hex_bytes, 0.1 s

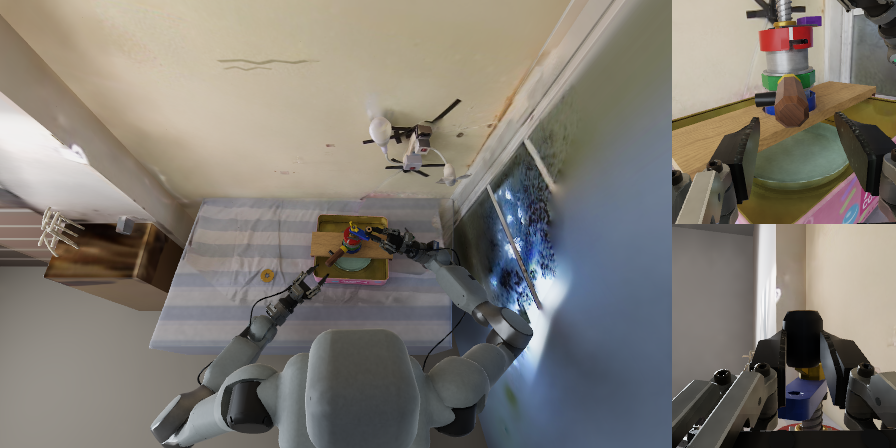R 98 1022 460, -88 -42 21, 24 -1 97, 23. L -66 1168 367, 70 0 71, 71 1 -70, 48. Camera 1293, -1 90 43, 100 1 0

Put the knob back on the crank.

7F47FA7FE800800800E6280080080080080080085F
